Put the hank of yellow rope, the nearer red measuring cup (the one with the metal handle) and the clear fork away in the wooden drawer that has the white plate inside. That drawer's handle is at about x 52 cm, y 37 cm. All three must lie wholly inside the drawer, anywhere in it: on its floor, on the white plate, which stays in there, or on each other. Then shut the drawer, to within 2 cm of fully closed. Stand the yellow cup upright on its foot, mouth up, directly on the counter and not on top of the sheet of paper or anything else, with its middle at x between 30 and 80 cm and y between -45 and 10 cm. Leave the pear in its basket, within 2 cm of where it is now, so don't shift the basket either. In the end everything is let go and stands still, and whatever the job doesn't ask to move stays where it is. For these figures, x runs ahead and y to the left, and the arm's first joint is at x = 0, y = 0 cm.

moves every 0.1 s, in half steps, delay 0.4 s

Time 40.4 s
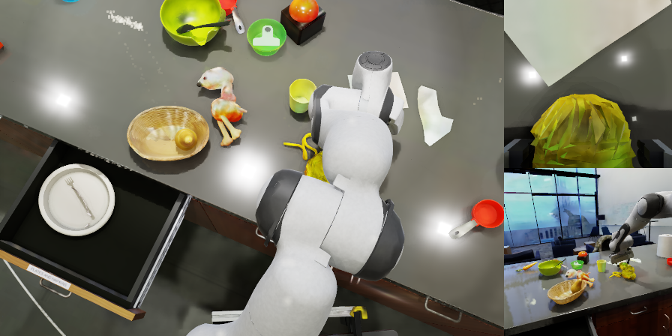C571 R580746364517598490587481454078e529636275

R500502500500500500483
R500500500500500500483
R500500500500500500483
R500492500
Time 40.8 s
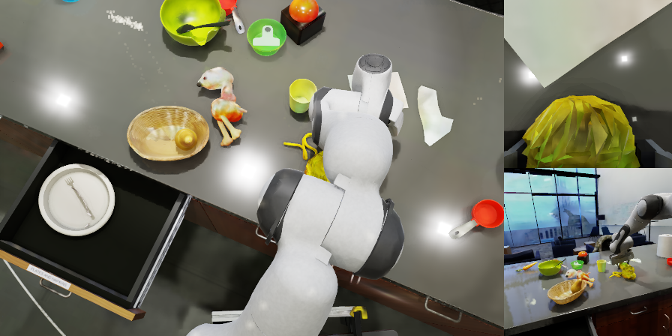C571 R580747364517598490587481454067e529637276

R500484500
R500464500
R499450498
R498426497
R498414497
R498400497
R498396497
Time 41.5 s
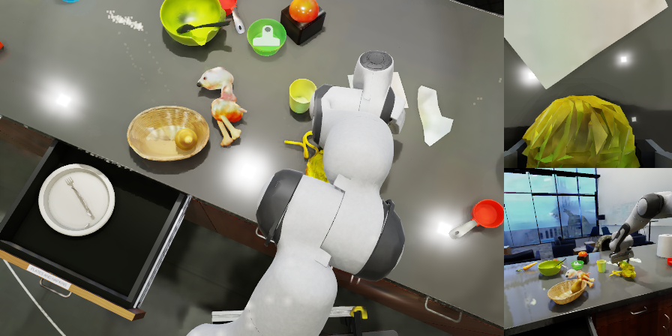C571 R581743365517598491586480454067e529635274

R499440498
R499482498
R499514498
R500506500
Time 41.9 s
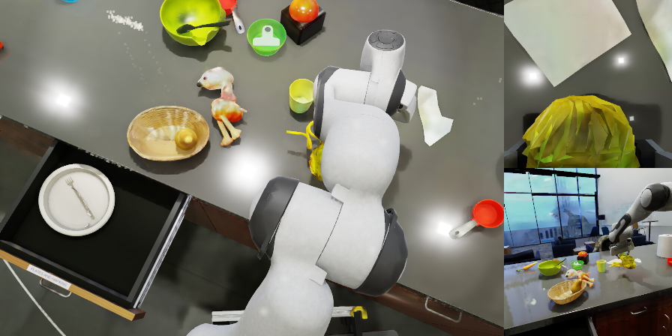C571 R581725365518598491586480454067e526628270

R500492500
R499494498
hold
hold
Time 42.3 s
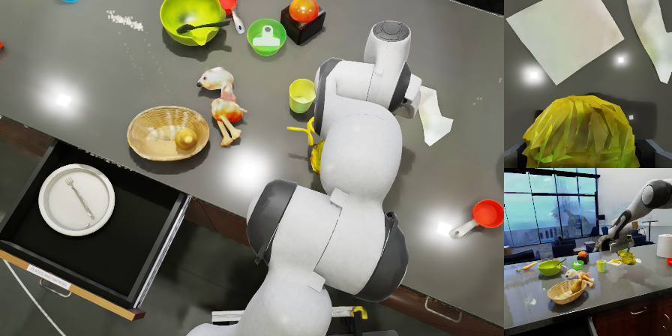C571 R581721364517598490587480454067e526626268

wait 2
R475496506501500502490e492494496
R401492522502498503490e469482496
R300484537504494505490e438468491
R208478531502492506490e408454481
R160476500501490504490e398448467
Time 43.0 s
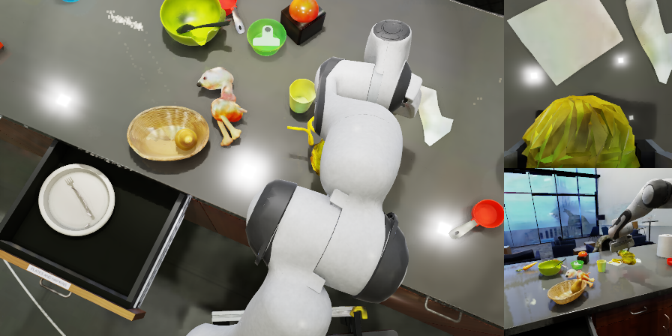C571 R580720365517598491587481454067e524625268

R147478452500488503490e397448450
R298488457e444468465
R309488428500494500490e449470456
R289492396499492498490e446470445
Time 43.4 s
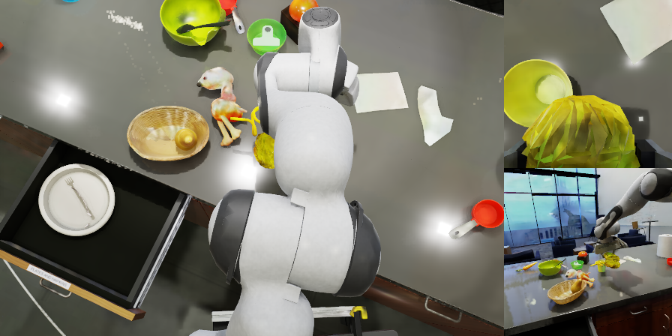C571 R533717371513599493590485458067e512619265

R304494405499492498490e448474451
R332488389501494494490e456474441
R394496399499494496490e476482451
R356504368501492494490e468480444
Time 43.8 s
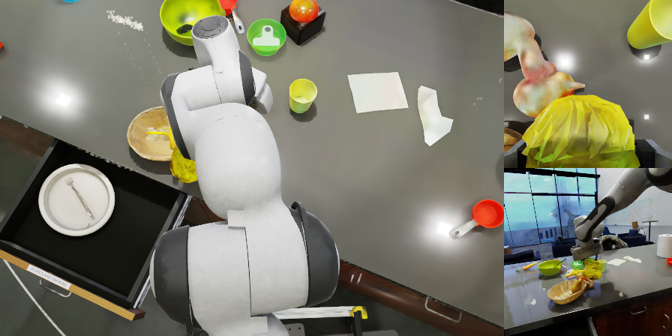C571 R482714359513599493593486465067e498612257

R396494401505496494490e478484451
R493496480e499494486
R520506517
R500504507
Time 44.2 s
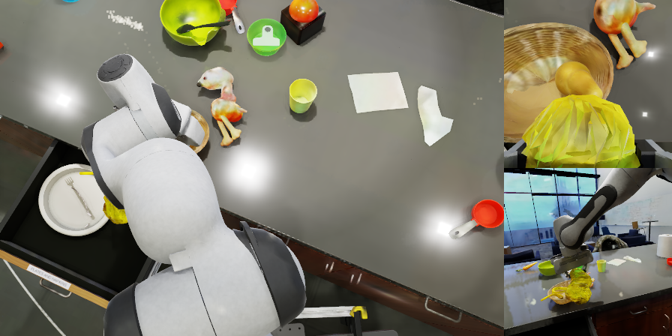C571 R445713334516598493594482471067e489607246

R490498497
hold
R502500503
hold
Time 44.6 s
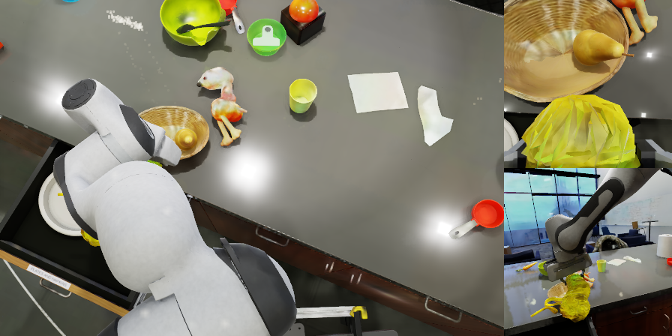C571 R438712327518598494594481472067e487605241

hold
hold
R488526494
R475554486
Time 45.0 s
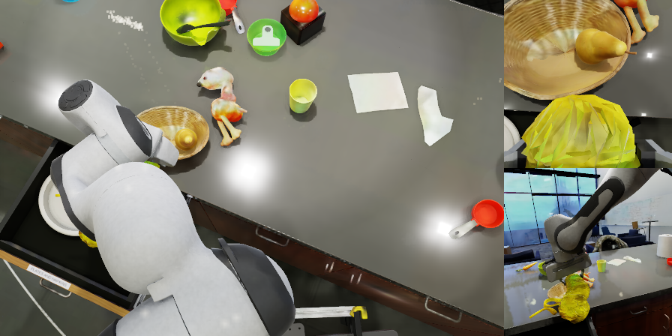C571 R438712327518598495594481472067e486605241

R468568484
R472562486
R473556488
R471558484
R470562483
R472560486
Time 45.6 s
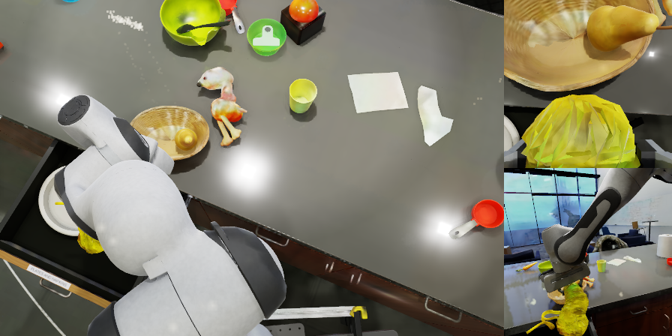C571 R433723324518598494594481472067e484608247

R473558488
R470560487
R470560487
R470560487
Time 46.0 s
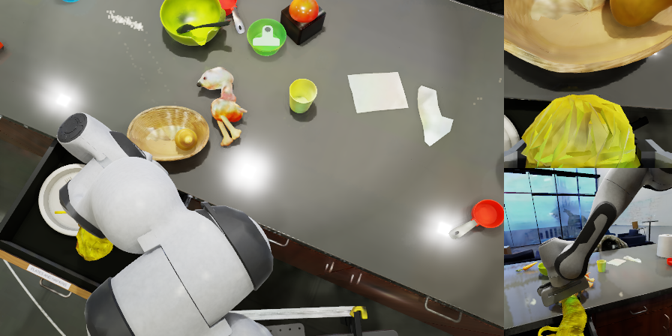C571 R427735320518598494594481472067e481612254

R473562488
R474562489
R477560490
R482564493
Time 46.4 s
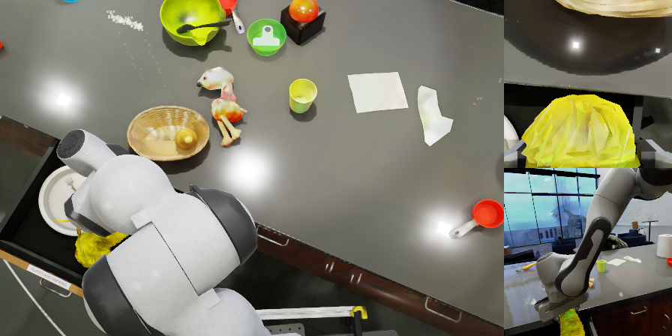C571 R421747317518598494594481472067e477618261

R492568499
R496564501
R497556502
R497544502
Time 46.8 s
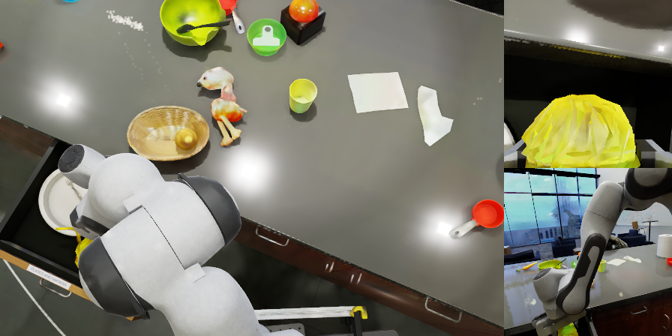C571 R416761314519598494594481472067e471626267

R498534501
R500528500
R498516501
R498510501
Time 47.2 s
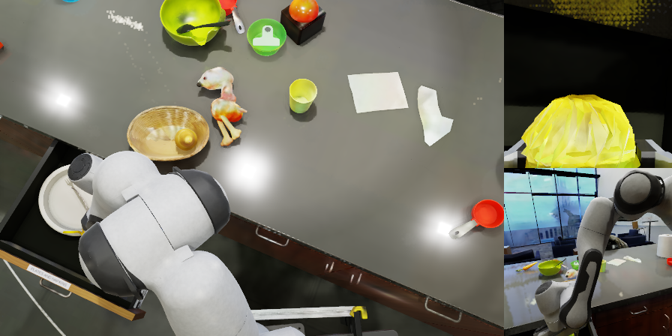C571 R415773314519598494594481472067e467634272

R500504500500500500514
R500502500500500500511
R500502500500500500510
hold
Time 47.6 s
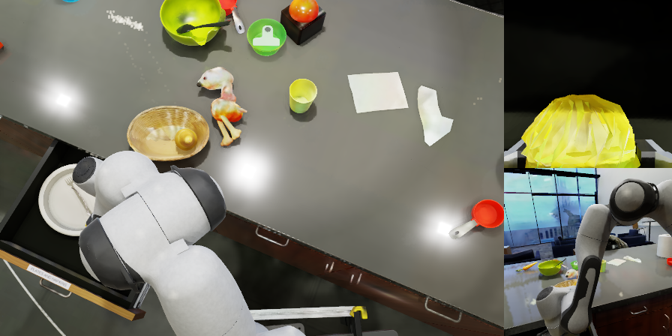C571 R415778314519598495594481472067e465637274

hold
hold
R500486500
R498472501
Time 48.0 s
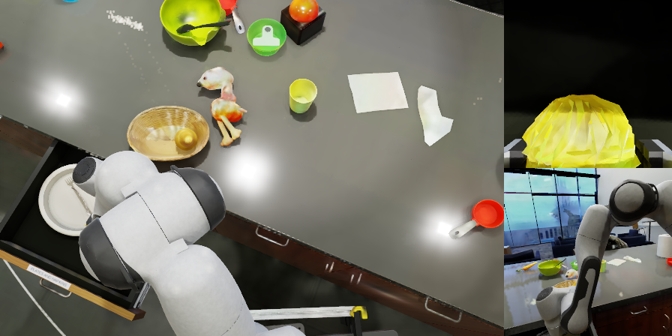C571 R415778314519598495594481472077e465637274

R496440501
R496422498
R512404496498500501465
R531400494498500501465
R560404490498500501479
R576414488
R582422486498500501508
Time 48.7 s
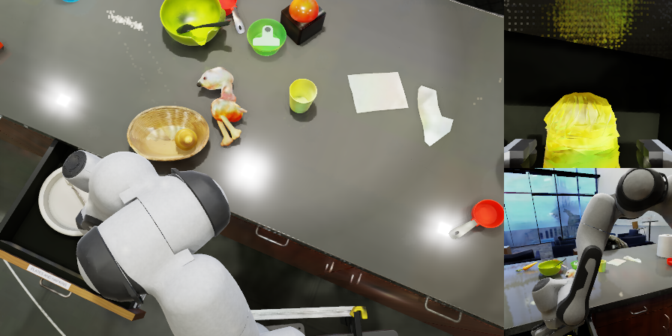C571 R414766315519598495594481472070e469630269

R580420487
R579418488
R579418486
R580420487
